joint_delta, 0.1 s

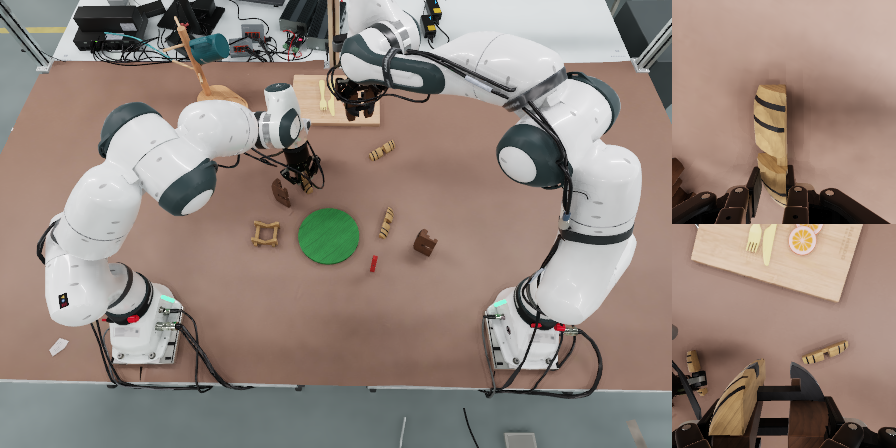R joints 45 25 -6 -86 2 114 23, 531 -75 268, 5 2 -100, 28 -96 -1, 83. L joints -71 41 32 -107 -47 126 -40, 412 94 19, -27 -15 -95, 50 -86 0, 24. Camera -281 -27 1123, 44 2 -90, 2 -100 -1

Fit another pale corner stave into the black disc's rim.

R500500500500500500500461 L474472519486524503479476
